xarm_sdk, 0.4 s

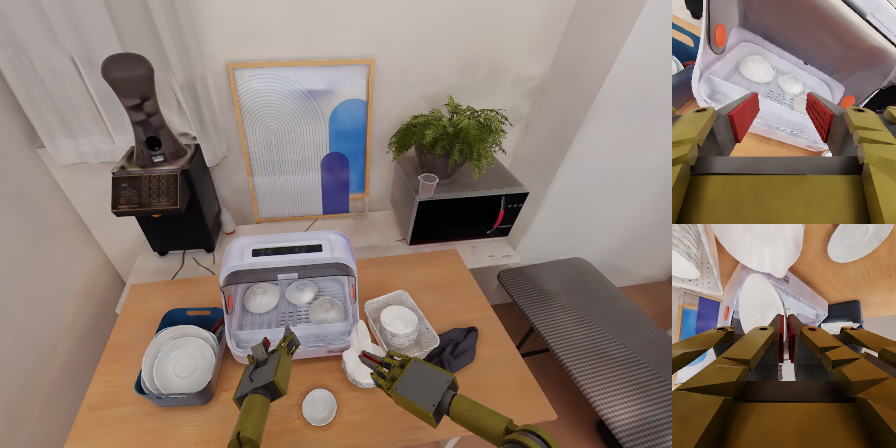R 411 -73 180, 62 65 -44, -75 66 -8, 4. L 463 140 182, 87 1 -50, 25 -88 41, 54. Base. Camera 58 0 896, 76 0 -65, 0 -100 0
right.set_servo_cartesian([411.3, -72.7, 180.5, -169.9, 63.2, -122.3])
right.set_gripper_position(37)
left.set_servo_cartesian([463.0, 139.8, 181.9, 140.8, -50.1, 47.7])
left.set_gripper_position(549)
base.move(0.0, 0.0, 0.0)

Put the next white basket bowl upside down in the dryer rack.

right.set_servo_cartesian([381.6, -31.9, 182.6, -214.8, 71.3, -171.4])
right.set_gripper_position(0)
left.set_servo_cartesian([439.4, 122.1, 183.9, 128.3, -33.2, 56.1])
left.set_gripper_position(553)
